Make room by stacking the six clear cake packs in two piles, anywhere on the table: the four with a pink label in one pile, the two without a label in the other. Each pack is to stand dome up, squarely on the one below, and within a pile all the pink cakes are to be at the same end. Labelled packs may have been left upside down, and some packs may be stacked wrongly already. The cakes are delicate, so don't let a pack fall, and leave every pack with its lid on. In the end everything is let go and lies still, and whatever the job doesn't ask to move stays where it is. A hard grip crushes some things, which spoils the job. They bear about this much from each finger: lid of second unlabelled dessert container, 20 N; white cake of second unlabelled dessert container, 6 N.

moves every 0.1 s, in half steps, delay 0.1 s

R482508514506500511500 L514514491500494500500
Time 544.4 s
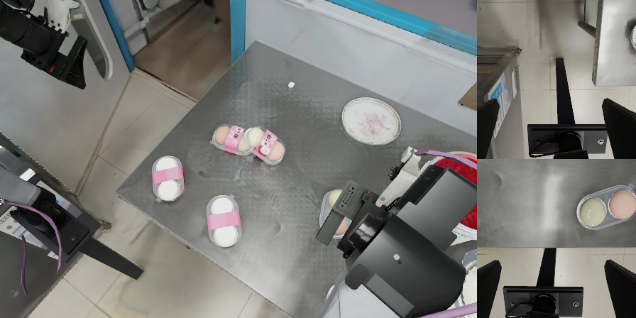C561 R548625277524588540584502446087 L404627376527589536583498444087

R465516527512498522500 L526526483500488500500
R449520538520498532500 L541538470500478500500
R440516545526498537500 L543536461503470500500
R440508543526498534500 L536530463506466500500
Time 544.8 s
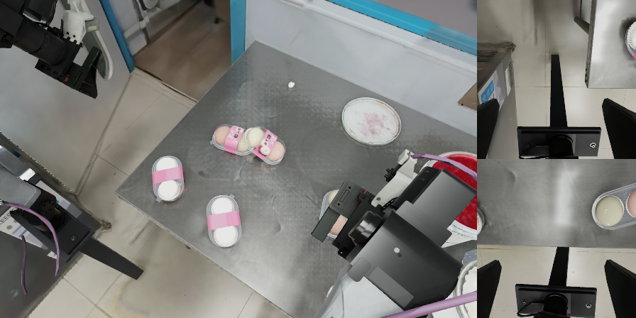C561 R545629280515589543583512446087 L410634373525591534584497446087

R437500540527498533500 L535532467506462500500
R434496540528498531500 L540536468506460500500
R433496539530498533500 L544540467504458498500
R433498539529498534500 L542542468506456497500
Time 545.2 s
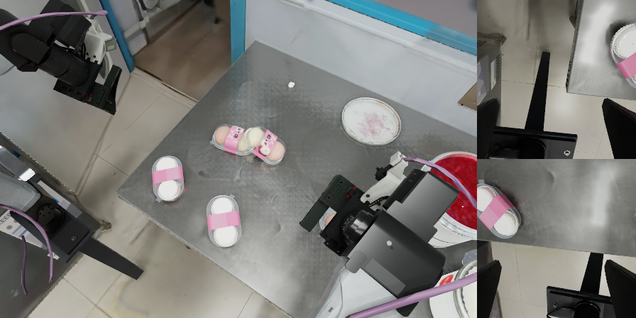C561 R538633286501586551580530448087 L418643366519592536590498456087

R433498539527498535500 L544542470508456497500
R431496537527498535500 L544540470508456497500
R431496537527498535500 L545542471507456498500
R430494536526496537500 L547546475506454497500
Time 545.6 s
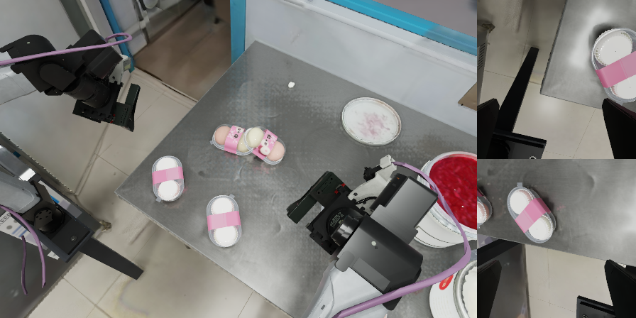C561 R531636293489579560574548452087 L427651359512592538596499470087

R429492533526496537500 L550554478504456498500
R431494532525496538500 L551554476504456498500
R431494532525496538500 L553552475507456498500
R431492532523496540500 L554552473507458498500
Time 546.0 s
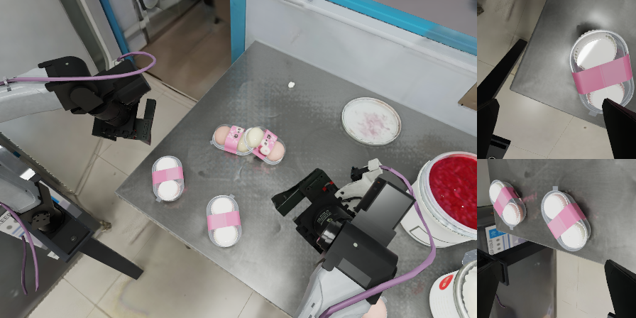C561 R524639299477569569565564459087 L435660353504592539599501487087

R428492529522496541500 L554552473508458497500
R425494529523496543500 L554554476507458495500
R430492523520496540500 L547546481507462495500
R426494525519496547500 L545540484507464495500
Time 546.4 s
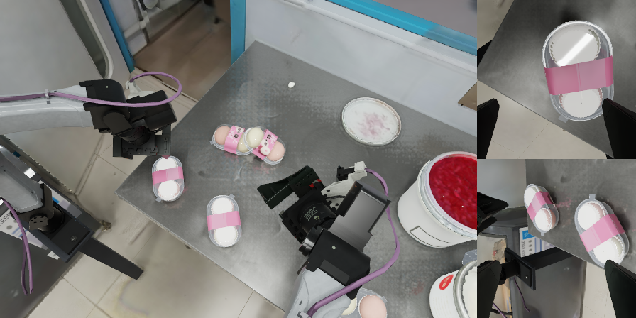C561 R516643306466555577554578468087 L444670347496592539600503503087

R421496531521496551500 L545532486507468495500
R411502533521494557500 L535516494508476494500
R411506527516494560500 L529498504510484492500
R434502510502494551500 L520484510509490490500
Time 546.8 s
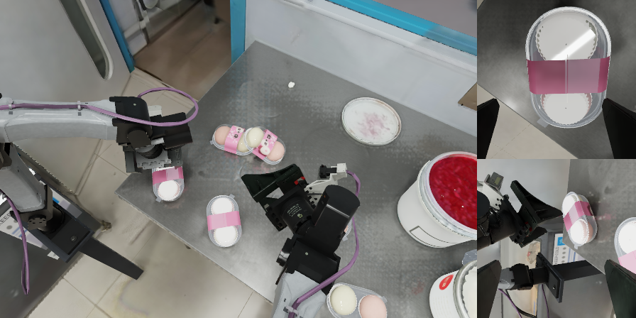C561 R506645314457532584540590486087 L448678343489592537599505516087

R445506510497496548500 L519482512510494492500
R454508518502496542500 L518482510508496494500
R453514516502496540500 L518482510508498494500
R464518510495496536500 L512488508507500495500
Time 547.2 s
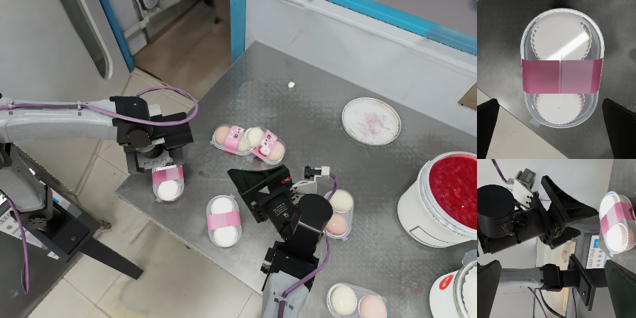C561 R498645318450515585523597496087 L449677344491592539598502519087

R472512510494498530500 L504494504
R478506512497500524500 L503496503
R481506512498500520500 L501498501
R485508513498502517500
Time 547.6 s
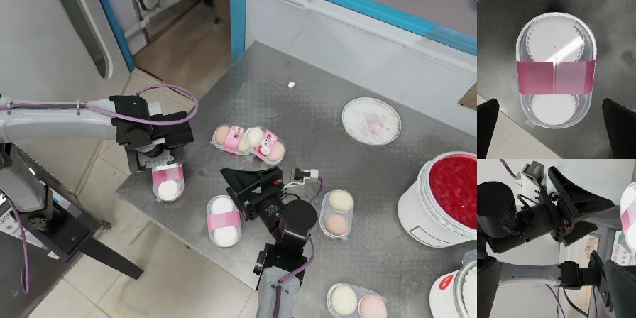C561 R493647319446507584510599498087 L450676345491591541598501519087

R486508512498502514500
R486506512499502513500
R486506512501502511500
R492504509499502510500
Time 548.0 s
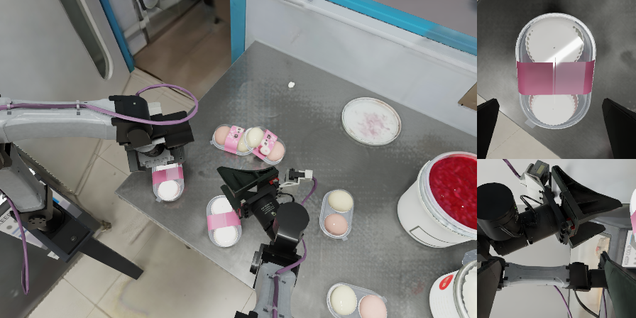C561 R491648321445502584504600500087 L450676345491591541598501519087

R497504506496502507500
R499500504
R499498504
R499498504
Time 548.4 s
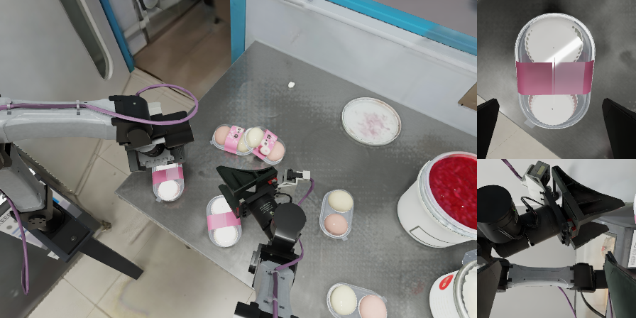C561 R490649321445501584501600499087 L450676345492591541598500519087

R499498504
hold
hold
hold
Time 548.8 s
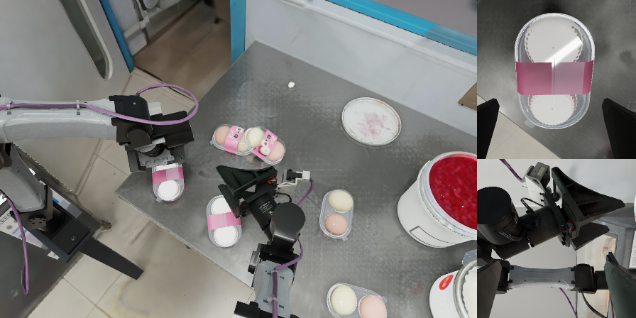C561 R490649322446502584500600498087 L450676345492591541598500519087

hold
L501518499
L504536496
L497552492
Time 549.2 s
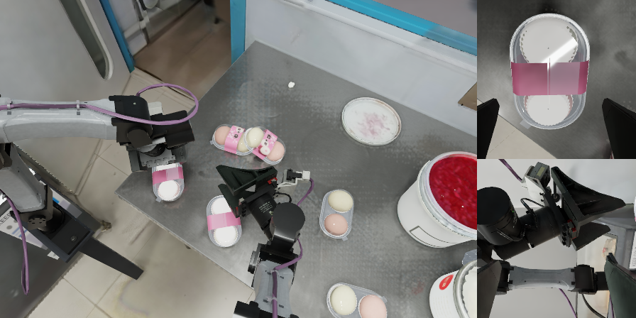C561 R490649322446501584500600498087 L452676345494591542598498519087

L490558491496500507500
L488552492495498509500
L487548494496498510500
L487544494496498507500
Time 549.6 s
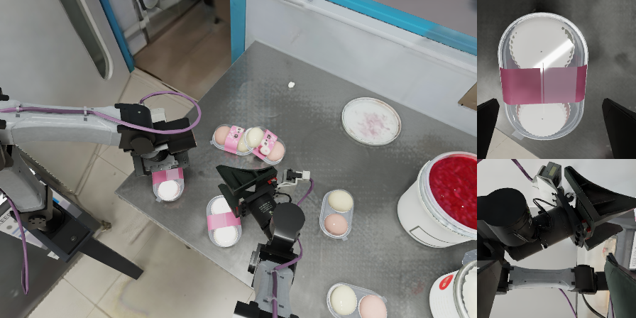C561 R490649322446501584500600498087 L452682345495591542598497519087

L487540494496498507500
L487538494496498507500
L487538494496498507500
L487536494496498507500
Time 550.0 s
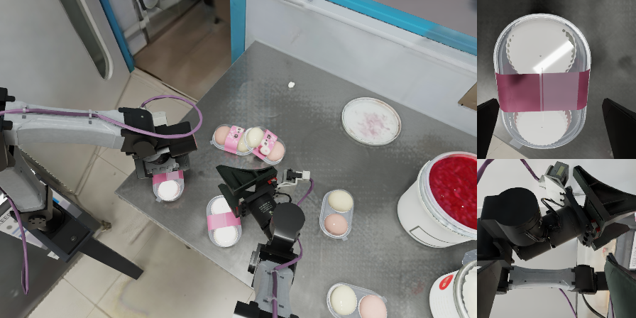C561 R490649322446501584500600498087 L452685345495591542598497519087

L487534494495498509500
L487534494496498507500
L487530494496498507500
L487526494496498507500
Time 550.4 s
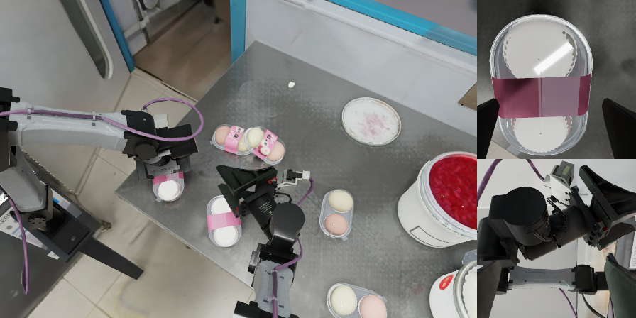C561 R490649322446501584500600498087 L452687345495591542598497519087

L487522494496498507500
L487522494496498507500
L487522494496498507500
L487522494496498507500
L491518495497498506500
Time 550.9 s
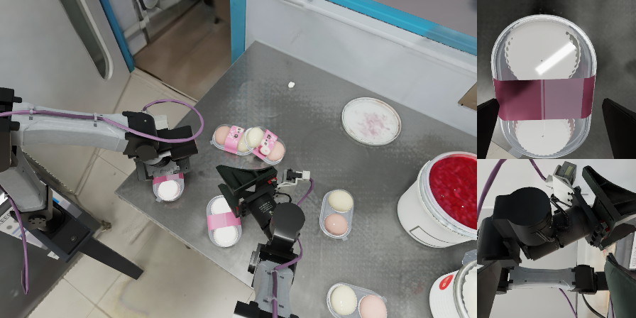C561 R490649322446501584500600498087 L452689345493591542598499519087

L496510496
L498504496
hold
hold
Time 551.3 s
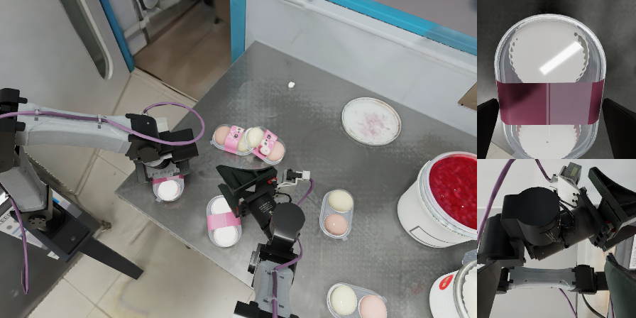C561 R490649322446501584500600498087 L451690344492591541598500520087

hold
hold
L500500500500500500495
L499500501500500500495
L499500501500500500490
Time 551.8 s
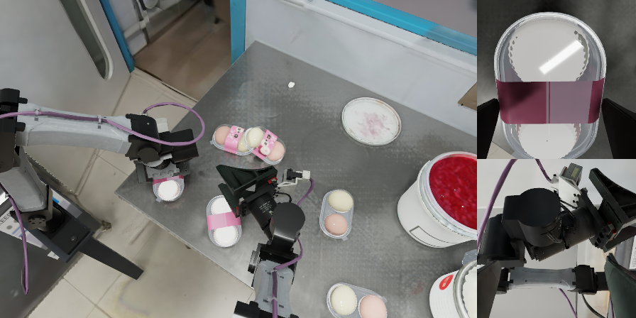C561 R490648322446501584500600498087 L451690344492591541598500520085

L499500501500500500490
L500500500500500500490
L500500500500500500490
L499500501500500500495
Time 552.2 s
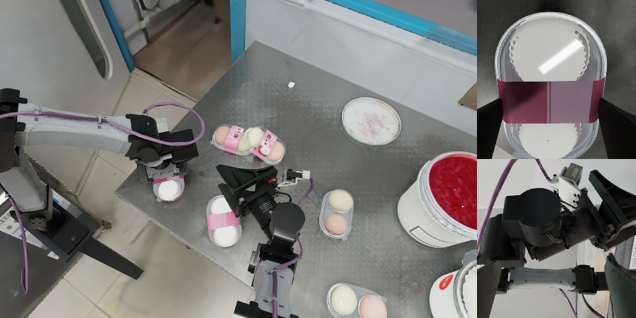C561 R490648322446501584500600499087 L451690344492591541598500520078

L499500501500500500495
L499500501500500500495
L500500500500500500505
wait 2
R489500509494496503500 L501494501
R477502520486490506500 L503490503
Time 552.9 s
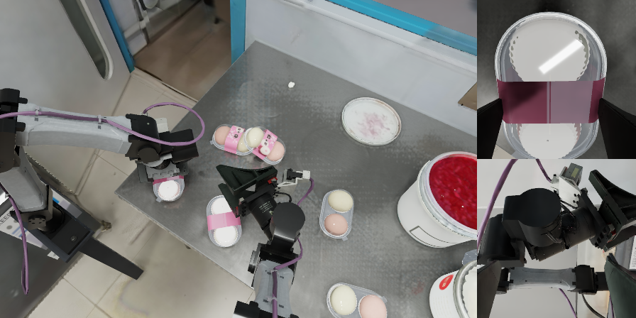C561 R490648322446501584500600499087 L451690344492591541598500520078

R463504532477484514500 L506478503
R458504535471482517500 L510468504
R454504536468480517500 L512456505498502490500
R452502535470480518500 L520446508499502480500
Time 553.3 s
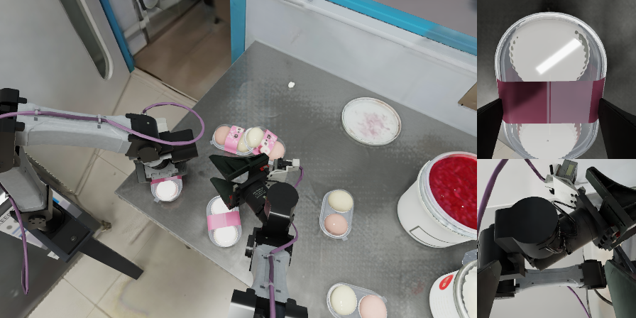C561 R485649328440508579495599486087 L449690343489591540598503520078

R455500532473480518500 L524436506495504463500
R460502526474482517500 L522426509493504451500
R475502513481488512500 L513428506490506448500
R487500502488492508500 L507438501488508451500
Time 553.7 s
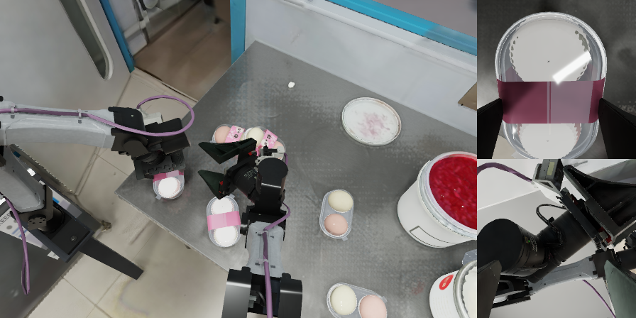C561 R478649334432514572489595472087 L452684344505593537597487519078

R494502497493496505500 L507444495488510451500
R496502496494496503500 L508444494486510450500
R496504496494496503500 L508440494486512447500
R496504496494496503500 L511438494486512447500
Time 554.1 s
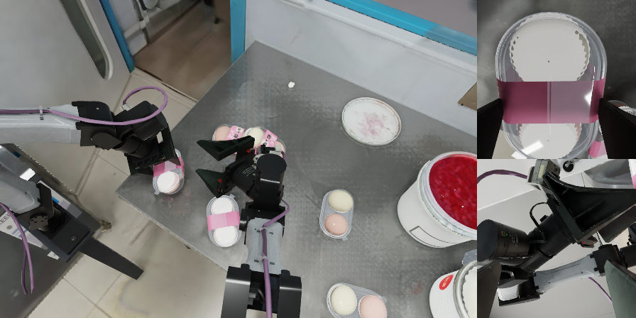C561 R478648335430514570488594469087 L452678344529590532591464519078

R497504497 L512438489486512447500
R499504499 L514436488486514447500
L515436487485514446500
L515434487486514444500
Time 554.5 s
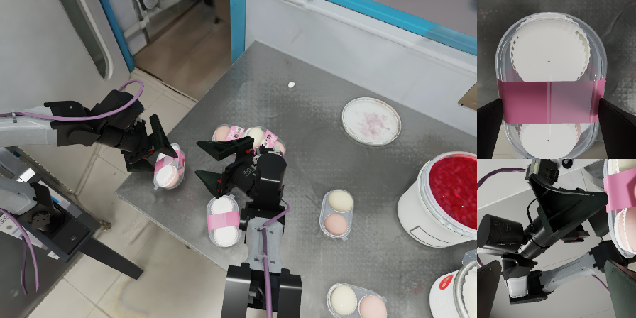C561 R477649335429515569488594467087 L453672345552581526579443520078

L515434484486514444500
L515432481486514444500
L515430481484514443500
L515428481483514441500
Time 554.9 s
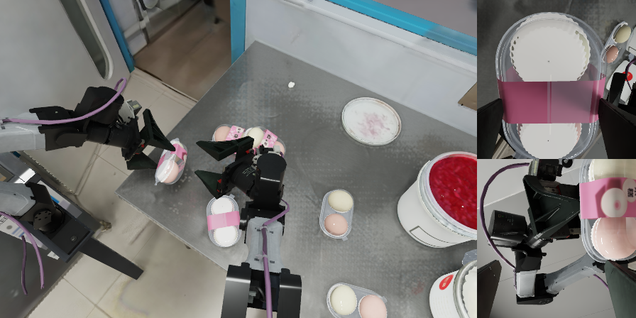C561 R477649334429515569488594467087 L455666346573565520562424521078

L515430481482514443500
L514430478482514446500
L507442477484512461500
L506448478486512465500
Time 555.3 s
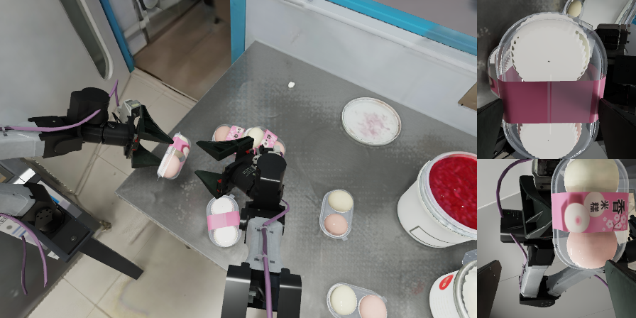C561 R477649335429515569488594467087 L457660345589544514541412523078

L509446484488510465500
L509448490488508465500
L507462490487508475500
L505470491485508478500
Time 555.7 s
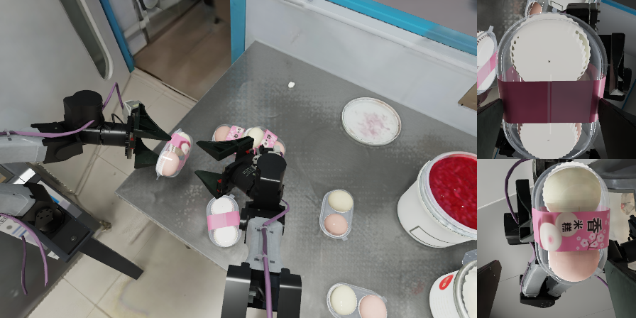C561 R477649335429515569488594467087 L459655344595529510526407525078

L508468494487508475500
L508466494489506474500
L505474494488506481500
L501480496490504491500
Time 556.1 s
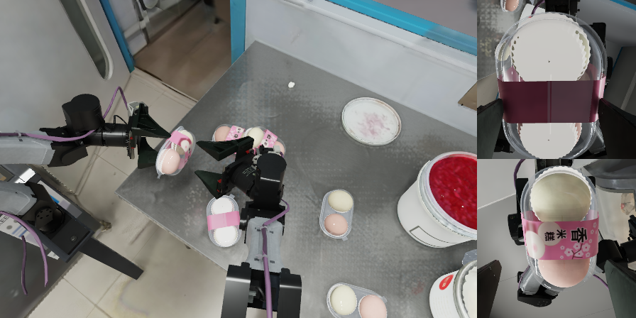C561 R477649335429515569488594467087 L460652343598517507515405528078

L501482496494504495500
L500480497498504493500
L500480497500504494500
L500480497500504494500
